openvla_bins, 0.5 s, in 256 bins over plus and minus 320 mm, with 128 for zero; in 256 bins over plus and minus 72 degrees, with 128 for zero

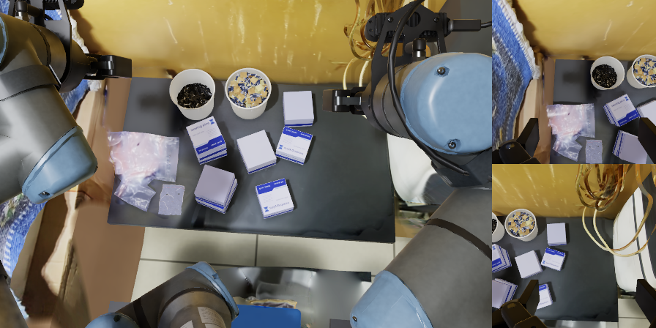R 179 -89 643, 6 -15 99, 100 2 -6, 88. L -236 -144 708, 6 -13 99, 100 2 -6, 88. Camera 1028, -3 -32 -95

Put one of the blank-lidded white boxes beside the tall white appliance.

128 128 128 128 128 128 255 183 121 177 128 126 126 255
